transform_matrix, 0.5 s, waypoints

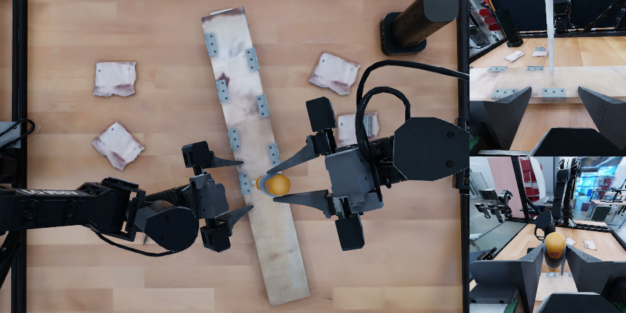R -25 -43 243, -22 92 -31, 97 23 0, 31. L -38 4 55, 22 -85 -47, -98 -21 -6, 77. Camera 2 14 750, 2 0 -100, -1 -100 0
right matrix: -0.073 0.973 -0.220 -0.025 0.303 0.232 0.924 -0.043 0.950 0.001 -0.311 0.243; gripper: 0.031
left matrix: 0.045 -0.975 0.217 -0.038 -0.473 -0.213 -0.855 0.004 0.880 -0.064 -0.471 0.055; gripper: 0.077

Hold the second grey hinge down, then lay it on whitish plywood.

right matrix: -0.041 0.972 -0.230 -0.023 0.186 0.234 0.954 -0.051 0.982 -0.004 -0.190 0.228; gripper: 0.018
left matrix: 0.045 -0.975 0.217 -0.037 -0.473 -0.213 -0.855 0.004 0.880 -0.064 -0.471 0.055; gripper: 0.078
